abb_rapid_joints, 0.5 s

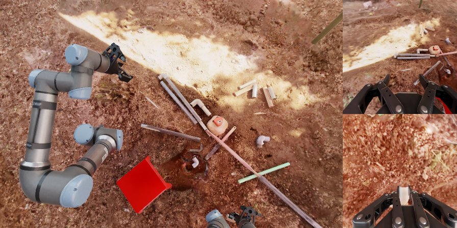R joints -91 -108 -133 -20 96 -34, 454 -492 14, 14 10 -99, 55 -84 0, 28. L joints -43 -53 -111 -85 69 42, 375 446 457, 49 0 -87, 1 -100 1, 88. Camera 260 -91 1320, 18 25 -95, 81 -58 0
T_ROB_R: MoveAbsJ [-90.9,-107.9,-133.5,-20.4,95.6,-33.8], vmax, fine, tool0;
T_ROB_R: g_MoveTo 28.3;
T_ROB_L: MoveAbsJ [-43.5,-53.2,-110.9,-84.9,69.5,41.5], vmax, fine, tool0;
T_ROB_L: g_MoveTo 87.6;

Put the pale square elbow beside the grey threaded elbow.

T_ROB_R: MoveAbsJ [-91.2,-100.5,-132.4,-28.7,95.5,-34.0], vmax, fine, tool0;
T_ROB_R: g_MoveTo 0.1;
